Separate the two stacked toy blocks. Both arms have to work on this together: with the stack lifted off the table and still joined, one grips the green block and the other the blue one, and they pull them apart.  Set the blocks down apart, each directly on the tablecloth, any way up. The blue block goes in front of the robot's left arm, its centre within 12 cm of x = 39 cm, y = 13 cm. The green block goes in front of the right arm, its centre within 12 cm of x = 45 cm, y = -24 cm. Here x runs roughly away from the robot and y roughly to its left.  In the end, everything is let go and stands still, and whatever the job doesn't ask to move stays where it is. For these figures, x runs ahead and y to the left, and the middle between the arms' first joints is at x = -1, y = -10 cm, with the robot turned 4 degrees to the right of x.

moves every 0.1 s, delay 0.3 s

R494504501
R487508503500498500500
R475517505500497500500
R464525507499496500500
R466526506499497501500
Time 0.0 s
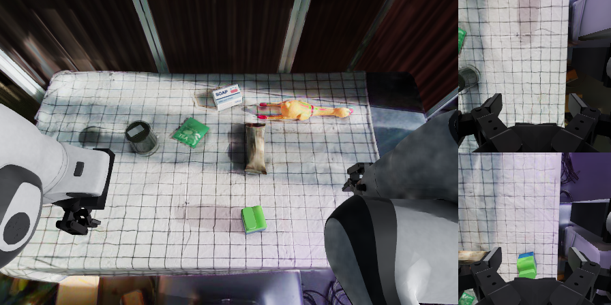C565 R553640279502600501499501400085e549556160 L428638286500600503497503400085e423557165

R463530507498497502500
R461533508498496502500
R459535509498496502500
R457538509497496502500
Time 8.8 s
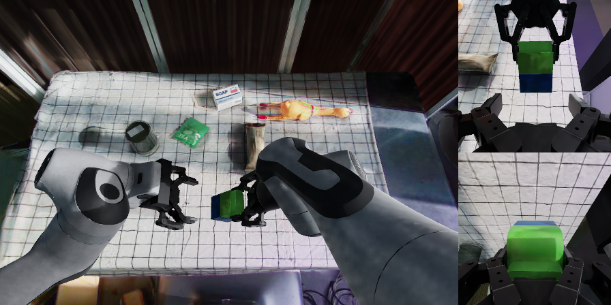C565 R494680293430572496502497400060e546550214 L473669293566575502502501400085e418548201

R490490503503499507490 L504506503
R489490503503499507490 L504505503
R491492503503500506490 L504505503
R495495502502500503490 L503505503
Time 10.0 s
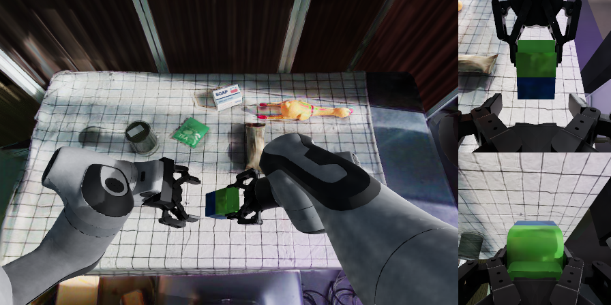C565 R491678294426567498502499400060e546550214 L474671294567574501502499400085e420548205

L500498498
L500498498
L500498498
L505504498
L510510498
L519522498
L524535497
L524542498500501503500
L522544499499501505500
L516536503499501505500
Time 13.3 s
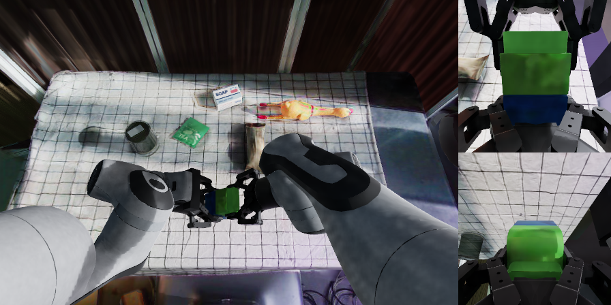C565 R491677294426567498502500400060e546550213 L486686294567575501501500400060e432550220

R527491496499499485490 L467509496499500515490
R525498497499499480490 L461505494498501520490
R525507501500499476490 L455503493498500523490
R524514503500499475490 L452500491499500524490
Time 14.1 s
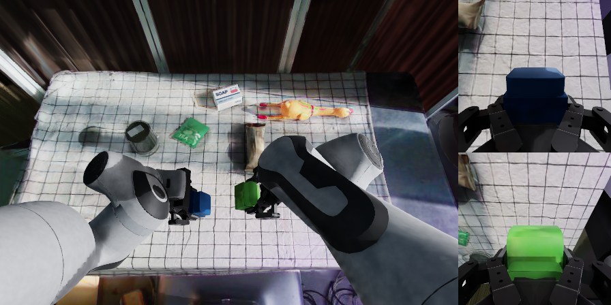C565 R505676297448585499502500400060e546549206 L465695297537593500501500400060e432551222

R516535510499499481490 L458497488500499517490
R513531510499499484490 L466497488500499514490
R511536511499500483490 L465500489501498516490
R512540513499499481490 L462502489501499519490
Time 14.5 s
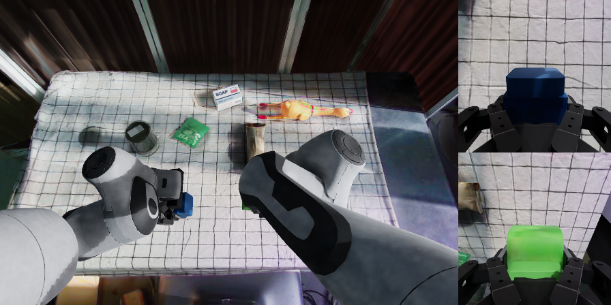C565 R510681298465594500502501400060e545549209 L452696297519598499500499400060e430550221

R512546515500500478490 L460507489501499522490
R508550516500500478490 L460510490501499523490
R503552516500500484490 L466516491501498518490
R502552516499499490490 L472521492500498513490
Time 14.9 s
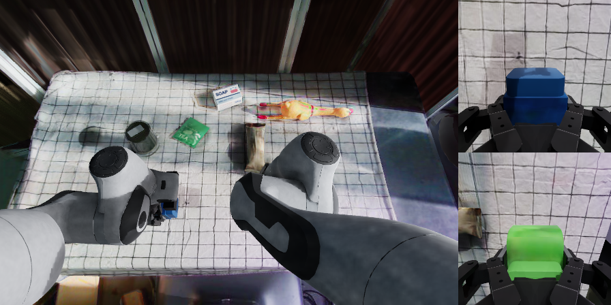C565 R515691300485599500502500400060e544551217 L441698296499600499501499400060e429550221

R503546515499499495490 L480523493499499507490
R504539514499499497490 L486522496499499504490
R504529512 L490518498
R503521510 L492514500
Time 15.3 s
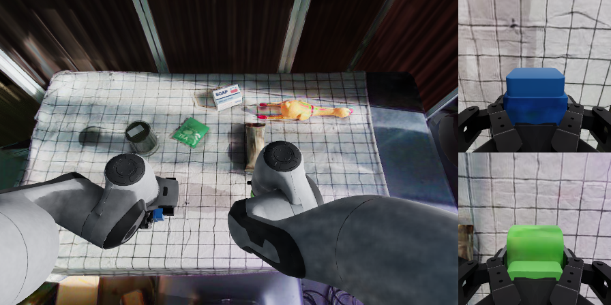C565 R515704301498600499502499400060e544555228 L434702294485599500501500400060e429551224

R502515509 L493510501
R501512509 L493508501
R501510508 L493506501
R502510508 L493505501
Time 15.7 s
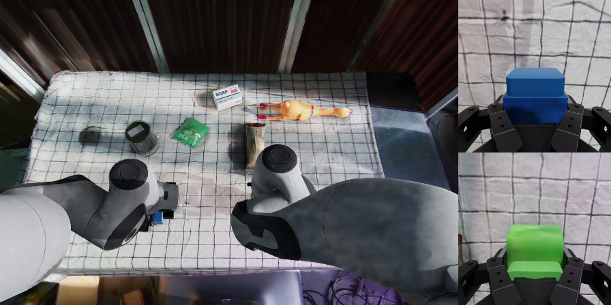C565 R516710302498600498501498400060e543559235 L433707294484599499501499400060e430553229

R502510508 L493504501
R502509508 L493503501
R502509508501499498525 L493502501501499502525
R502508508501499498525 L492502501501499502525
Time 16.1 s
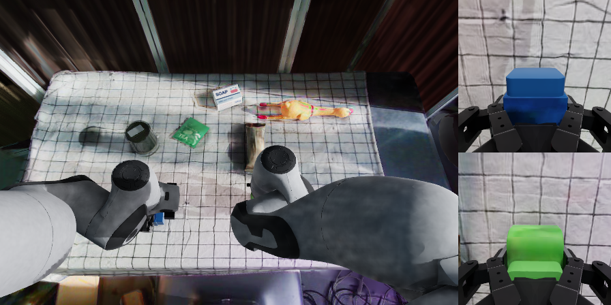C565 R516711302498600498502498400060e543560236 L433708294484599499501499400060e431553231

R502508508501499498525 L492501501501499502525
R502507507501500498519 L493501500501499501518
R501497505500500499507 L497492500501500501506
R500486502 L502483499
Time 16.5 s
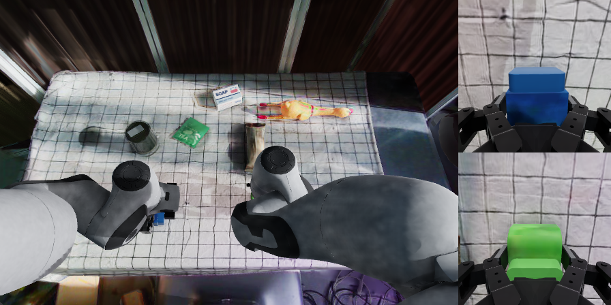C565 R516712303499600499502499400077e543560237 L432709294483599499502499400079e431554231

R500464500 L507464499
R501445498 L510444498
R501432495 L513433496
R501427492 L516428493
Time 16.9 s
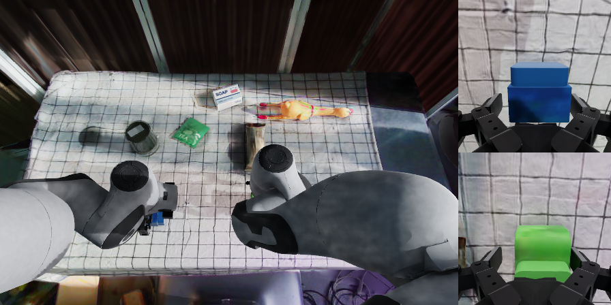C565 R516712305500600500502500400085e542560237 L431708295482598500502500400085e430553229

R502437489 L515439490
R503452486 L514453487499501497500
R504471485 L511471486498501497500
R504485484498499502500 L510485485497501497500
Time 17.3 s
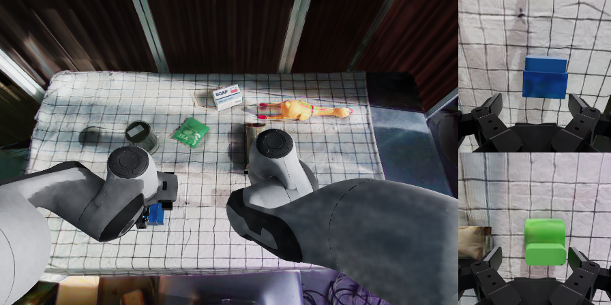C565 R515696308501600501501501400085e543555228 L433692297480598501503502400085e427550218

R504493484497499502500 L509493485497502497500
R503495484497499502500 L509495485497502497500
R503495484497499502500 L509495485497502497500
R502494485498499502500 L509495485497502497500
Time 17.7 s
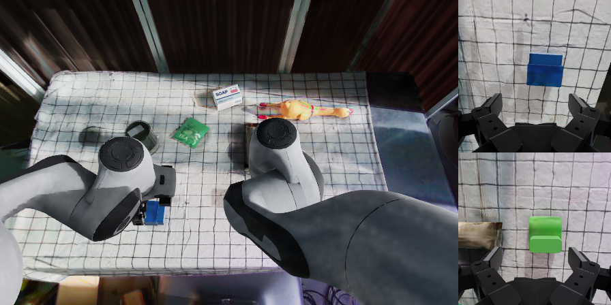C565 R516690308502600502501502400085e544553221 L433686298480598502503503400085e424548210

R502493487 L508495487498501498500
R502493490 L505495490
R502494494 L502495493
R501496497 L500497496
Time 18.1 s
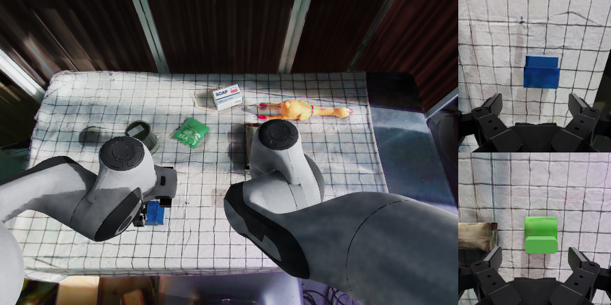C565 R516690306501600500501500400085e544552220 L435686296482598499502500400085e424548209

L499499499
R499502501
R499503502 L499502502
R499503502 L499502502
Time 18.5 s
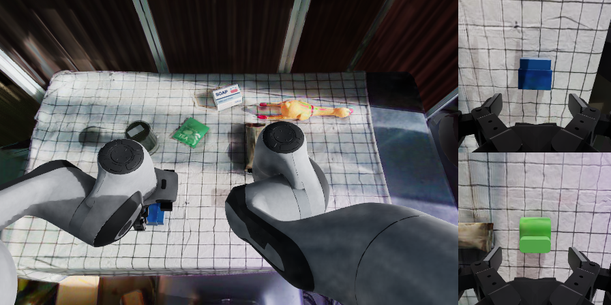C565 R517688304500600500502500400085e544551217 L436684294483598500502500400085e423548206

R499503503 L499502502
R499503503 L499502502
R499503503 L499502502
R499503503 L499502502
R498503503 L499502502
R498503503 L499502502
R498502503 L499502502
R498501503 L499502502
R499500503 L499502502
R499500502 L499502502
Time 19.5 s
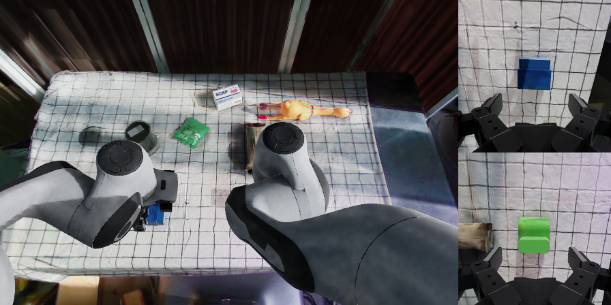C565 R517688303500600499502499400085e544551217 L436684293483598500502500400085e423548206

L500502502
L500501502
L500500503
L501500503
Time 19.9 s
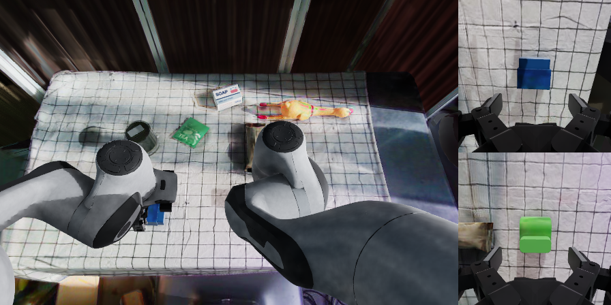C565 R516688304500600499502499400085e544551218 L435684293482598499502500400085e423548206

L501499503
L500499503
L500500502
hold
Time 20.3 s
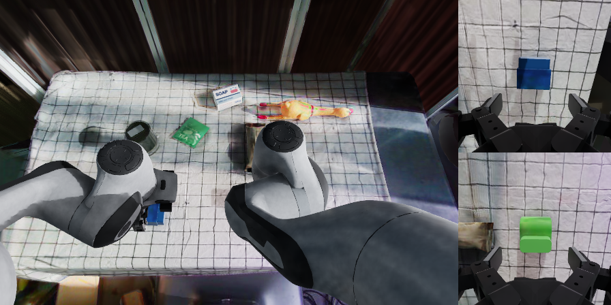C565 R516688304500600500502500400085e544551218 L435685294482598499502500400085e424548206

hold
hold
hold
hold
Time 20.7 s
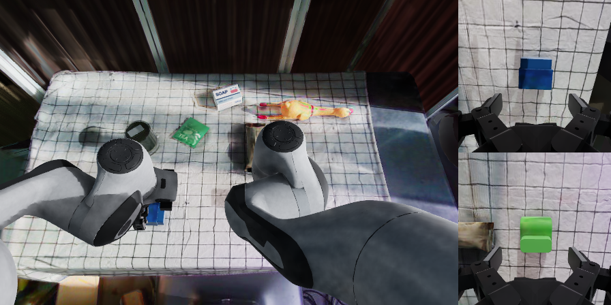C565 R516688304500600500502500400085e544551218 L436684294482598500502500400085e424548207

hold
hold
hold
hold
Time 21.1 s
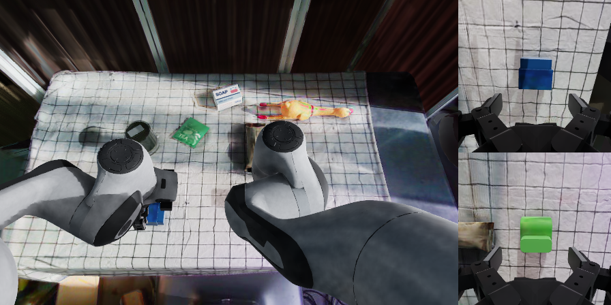C565 R516688304500600500502500400085e544551218 L436685294482598499502500400085e424548207

hold
hold
hold
hold
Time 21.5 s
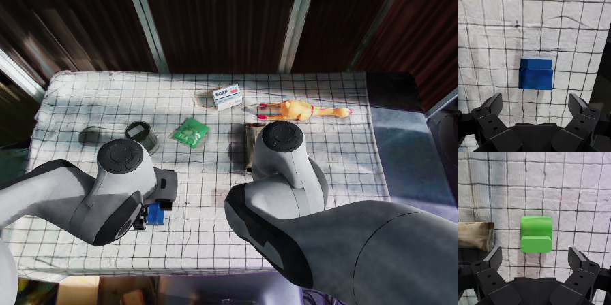C565 R516688304500600500502500400085e544551218 L435685294482598499502500400085e424548207

hold
hold
hold
hold
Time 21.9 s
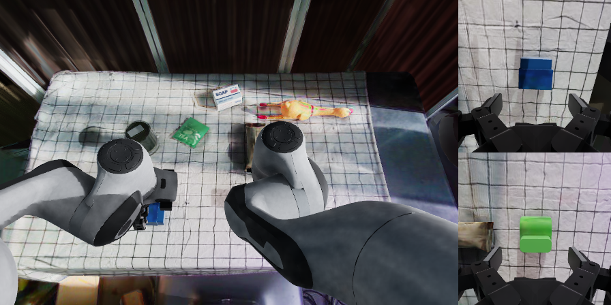C565 R516688304500600500502500400085e544551218 L435685294482598499502500400085e424548207

done
